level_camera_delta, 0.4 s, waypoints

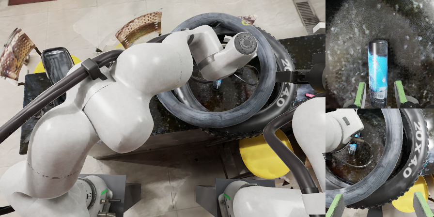R 358 527 272, 2 89 46, 100 -2 -1, 91. L 251 840 453, 6 97 24, 97 0 -24, 44. Camera 923, -2 95 32, 100 2 0

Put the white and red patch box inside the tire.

L449423477494465504501
